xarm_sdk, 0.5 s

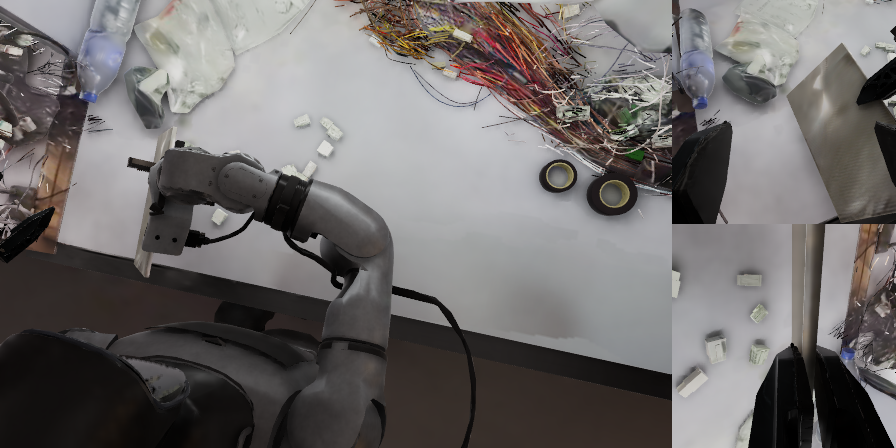R 206 173 135, -7 64 -77, 0 77 64, 6. L 161 286 246, 77 -27 -58, -33 -94 0, 80. Camera 188 -175 713, 2 16 -99, 18 -97 -16
right.set_servo_cartesian([206.1, 172.6, 135.4, 140.2, -3.2, -177.4])
right.set_gripper_position(63)
left.set_servo_cartesian([161.1, 286.2, 246.2, -179.9, -54.4, -19.6])
left.set_gripper_position(850)

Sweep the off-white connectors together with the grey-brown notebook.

right.set_servo_cartesian([213.4, 174.6, 90.0, 142.3, -3.1, -174.5])
right.set_gripper_position(0)
left.set_servo_cartesian([161.1, 286.2, 246.3, -179.9, -54.4, -19.7])
